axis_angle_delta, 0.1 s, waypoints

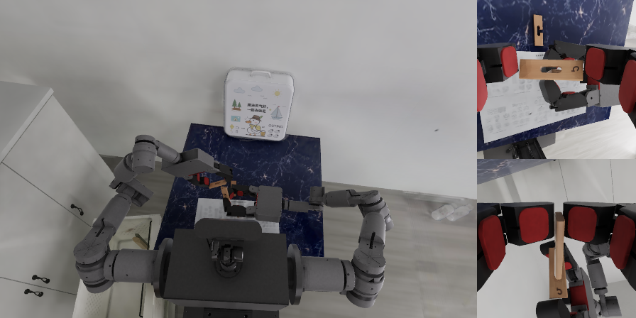R 381 68 130, 9 99 -5, -96 10 27, 1. L 423 75 235, 17 -47 -86, -4 -88 47, 70. Camera -156 -29 1333, 54 2 -84, 4 -100 1

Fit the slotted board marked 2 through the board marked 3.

right position: 0.5 0.8 -0.2; rotation: 0.64 0.76 -0.11 0.4; gripper: 0.0
left position: -0.2 0.1 0.5; rotation: -0.31 0.35 0.88 1.1; gripper: 5.8
